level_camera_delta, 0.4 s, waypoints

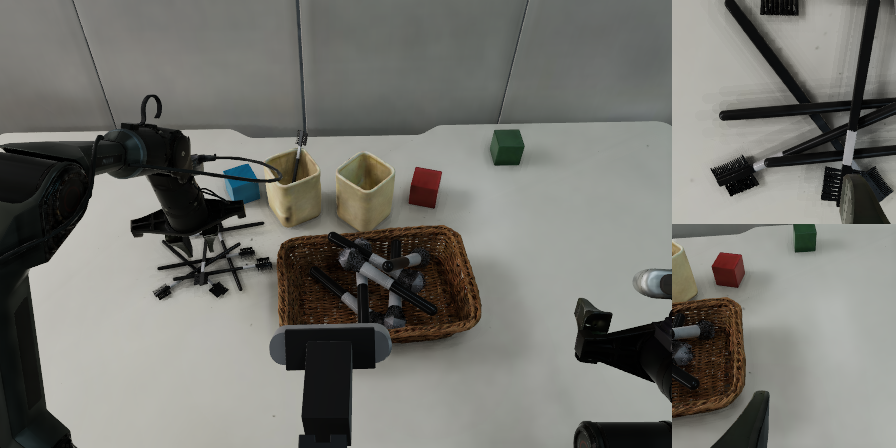R 310 546 357, 2 51 86, 100 5 -5, 101. L -214 754 622, 4 99 11, 98 -6 18, 26. Camera 834, 0 75 66, 100 0 0

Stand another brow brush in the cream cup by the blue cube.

R500500500 L496501496507514508499
